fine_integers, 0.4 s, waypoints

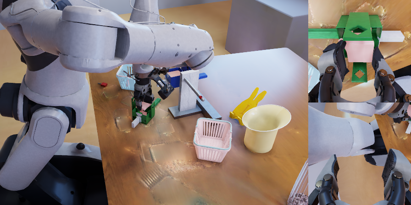R 282 -108 344, -51 68 -53, 62 -14 -77, 75. L 271 34 72, 0 2 -100, -51 -86 -2, 40. Camera 282 -989 822, 3 81 -59, 100 -3 0
28166,-10819,34427,-18330,-10876,1321,7518,27116,3440,7189,-30077,8260,147,3971

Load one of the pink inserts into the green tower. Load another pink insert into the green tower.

28182,-10835,34417,-18332,-10943,1290,7578,27241,3515,6147,-30089,8220,207,2644
